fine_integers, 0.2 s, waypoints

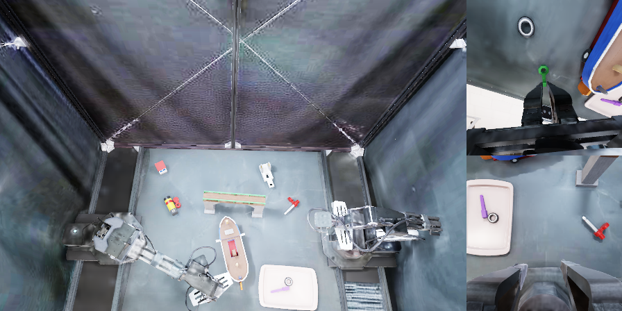R 1 -321 225, 0 34 -94, 100 -1 0, 38. L -196 67 46, 0 3 -100, 49 -87 -3, 7. Camera -222 6 1251, 44 0 -90, 2 -100 1
113,-32119,22550,-20421,-20228,-3577,3805,-19578,6678,4649,-30098,-7944,-158,731

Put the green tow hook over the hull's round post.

113,-32122,22550,-20414,-20226,-3571,3776,-19894,6038,5947,-30296,-8002,169,0
